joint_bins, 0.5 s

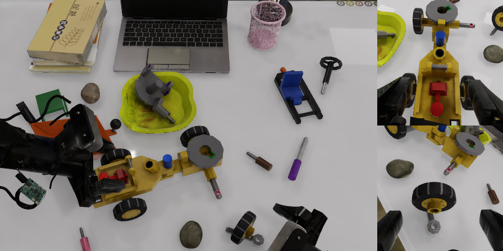R joints -2 73 -4 -55 -45 5, 222 -174 62, 65 54 -54, 75 -59 31, 89. L joints -11 101 -61 -55 51 94, 335 98 114, 22 -66 -72, -95 -32 0, 64. Camera 6 -37 726, 56 -1 -83, -1 -100 0

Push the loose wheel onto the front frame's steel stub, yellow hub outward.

128 130 129 131 126 125 255 128 128 128 128 128 128 181
